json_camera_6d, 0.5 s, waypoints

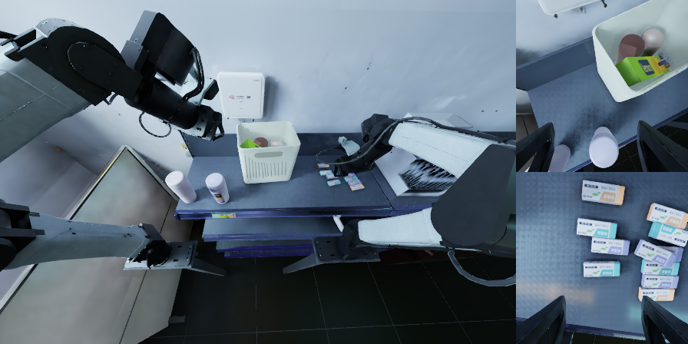R 347 0 582, -2 42 91, 97 -21 11, 68. L -134 -118 398, 22 3 97, 93 31 -22, 71. Camera 553, 2 -61 -79
{"right": {"position": [0.347, 0.000, 0.582], "rotation": [-0.234, -0.884, 0.404, 0.972, -0.205, 0.114], "gripper": 0.068}, "left": {"position": [-0.134, -0.118, 0.398], "rotation": [0.308, -0.950, -0.043, 0.925, 0.310, -0.219], "gripper": 0.071}}

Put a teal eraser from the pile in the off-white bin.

{"right": {"position": [0.344, 0.015, 0.590], "rotation": [-0.243, -0.878, 0.412, 0.968, -0.192, 0.163], "gripper": 0.068}, "left": {"position": [-0.134, -0.118, 0.398], "rotation": [0.305, -0.951, -0.045, 0.926, 0.308, -0.217], "gripper": 0.071}}
